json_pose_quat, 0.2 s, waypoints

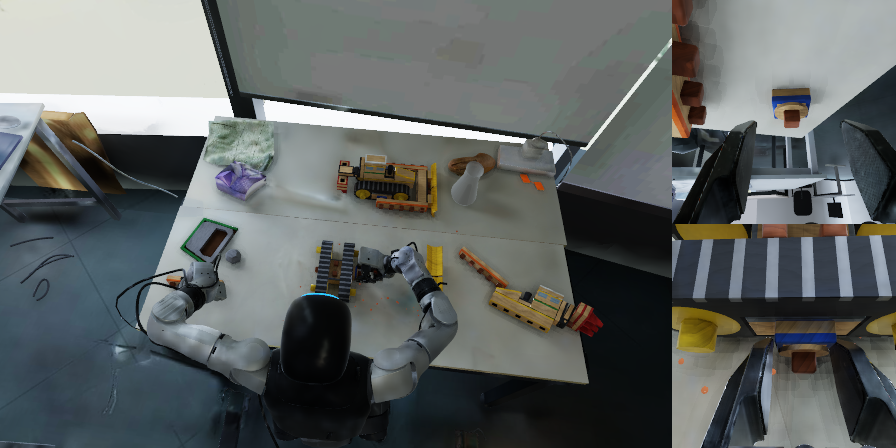R 323 -72 27, 3 73 -68, 100 -5 -1, 31. L 192 396 49, -17 49 -85, -96 -28 3, 50. Camera -153 -39 1107, 51 3 -86, 7 -100 0
{"right": {"position": [0.323, -0.072, 0.027], "rotation": [0.278, -0.664, -0.631, -0.288], "gripper": 0.031}, "left": {"position": [0.192, 0.396, 0.049], "rotation": [0.151, -0.769, 0.579, 0.225], "gripper": 0.050}}

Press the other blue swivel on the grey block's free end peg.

{"right": {"position": [0.323, -0.071, 0.027], "gripper": 0.000}, "left": {"position": [0.193, 0.405, 0.052], "rotation": [0.163, -0.774, 0.568, 0.227]}}
